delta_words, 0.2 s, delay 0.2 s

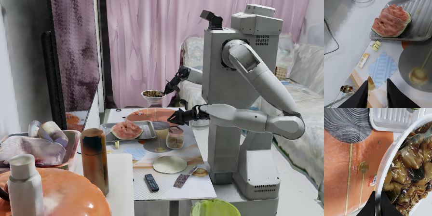R 19 697 2198, -64 75 -18, -72 -66 -20, 6. L 47 675 1649, -83 40 40, 56 63 54, 24. Camera 887, 0 34 94, 100 0 0

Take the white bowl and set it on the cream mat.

R right 9 near 56 ccw 11 close 6 L right 18 up 17 away 19 tipnear 8 cw 9 tipleft 1 open 1
